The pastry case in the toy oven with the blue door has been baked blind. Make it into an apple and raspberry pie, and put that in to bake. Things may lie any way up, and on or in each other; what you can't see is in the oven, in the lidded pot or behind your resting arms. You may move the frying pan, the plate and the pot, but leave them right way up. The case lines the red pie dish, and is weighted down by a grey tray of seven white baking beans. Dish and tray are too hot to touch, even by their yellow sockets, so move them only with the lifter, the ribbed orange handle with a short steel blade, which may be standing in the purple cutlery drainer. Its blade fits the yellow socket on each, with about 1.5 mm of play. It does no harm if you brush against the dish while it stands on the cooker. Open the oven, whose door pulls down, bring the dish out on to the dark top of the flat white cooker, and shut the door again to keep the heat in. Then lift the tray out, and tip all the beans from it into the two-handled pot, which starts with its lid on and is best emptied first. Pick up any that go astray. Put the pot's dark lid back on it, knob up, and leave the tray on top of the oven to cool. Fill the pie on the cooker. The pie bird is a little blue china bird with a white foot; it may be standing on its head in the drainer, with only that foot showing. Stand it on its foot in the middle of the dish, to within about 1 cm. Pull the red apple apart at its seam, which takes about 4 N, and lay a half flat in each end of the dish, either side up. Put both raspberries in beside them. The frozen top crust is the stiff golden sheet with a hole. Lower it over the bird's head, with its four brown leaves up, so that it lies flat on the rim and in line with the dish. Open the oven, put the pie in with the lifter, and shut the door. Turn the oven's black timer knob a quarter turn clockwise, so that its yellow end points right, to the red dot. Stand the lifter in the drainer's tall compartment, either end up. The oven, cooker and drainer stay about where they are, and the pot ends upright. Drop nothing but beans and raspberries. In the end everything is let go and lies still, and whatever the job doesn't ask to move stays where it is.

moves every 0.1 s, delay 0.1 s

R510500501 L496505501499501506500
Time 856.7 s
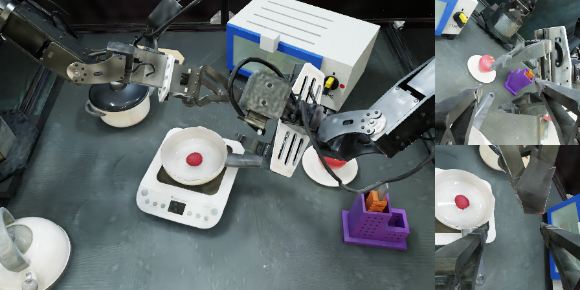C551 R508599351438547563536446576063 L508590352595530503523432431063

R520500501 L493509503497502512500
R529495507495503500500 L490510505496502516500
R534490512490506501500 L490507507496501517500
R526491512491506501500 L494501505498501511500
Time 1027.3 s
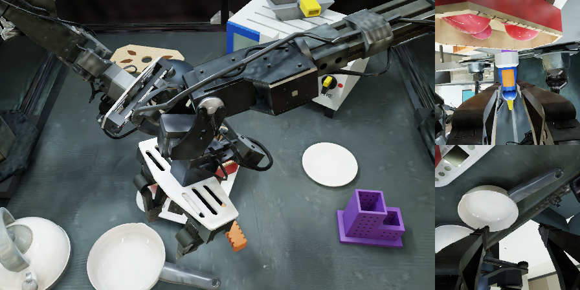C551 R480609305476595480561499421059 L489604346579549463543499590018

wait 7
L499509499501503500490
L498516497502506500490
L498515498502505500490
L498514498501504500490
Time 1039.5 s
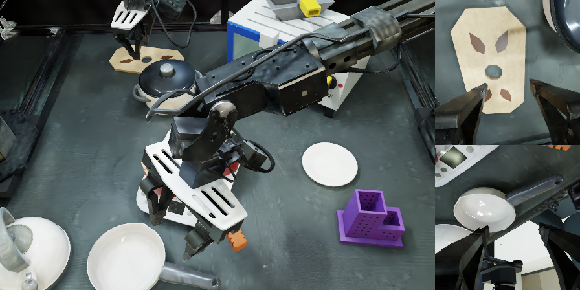C551 R482611305471593477566501425059 L454625427502600501478501403049

R504489532499496522500 L497530493
R505489532500497523500 L497528493
R506490534503499523473 L496521493
R506491535505500523473 L497514493498500503500
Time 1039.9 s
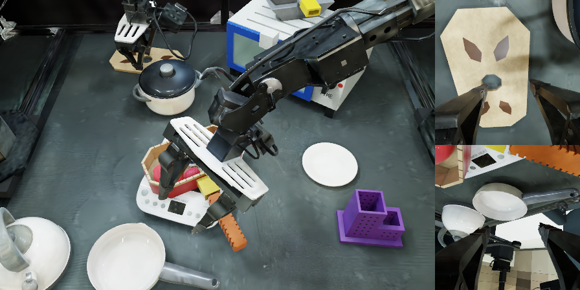C551 R483609314450582473569518430054 L454632427502600502478502402049

R507491535508501522484 L497509493
R507492536509502521500 L497509493
R508492536511503520500 L497509494
R509491537512504519500 L497509494
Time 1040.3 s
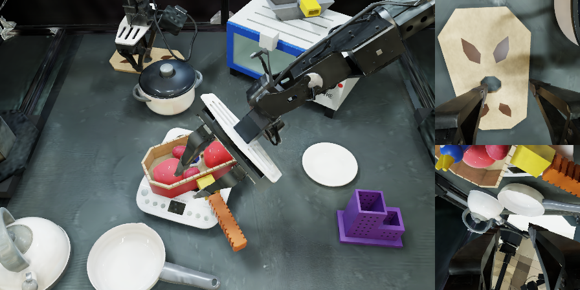C551 R486606325430569479561542433033 L454633427502600502479502402049

R511491537514504519500 L497508494498500502477
R512492536515503518500 L497508494498500502477
R513493536517503517500 L497508495499500502486
R513493536518504516500 L497508497
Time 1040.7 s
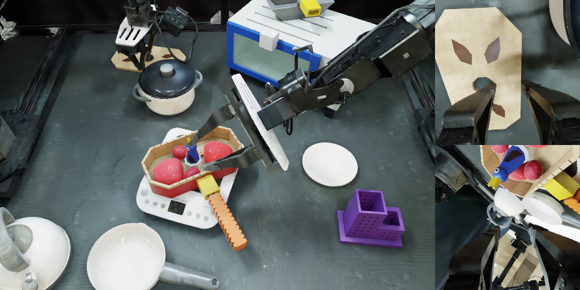C551 R489602336416553491547563438033 L454633426501600501478501402028

R514493535518505515500 L496508497
R515493534518506514500 L496508497
R516494533519506512500 L497508497
R516494532520507511500 L497507497
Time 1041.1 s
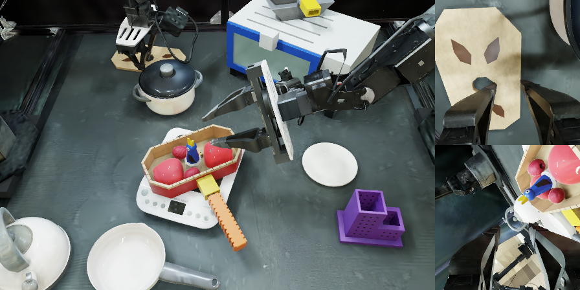C551 R494599346407537505531582452033 L454633426501600501478501402028

R516494531521508510500 L497499501
R517494529521508509500 L497492504
R517496526522508507500 L497485508
R517499524522508505500 L499477511
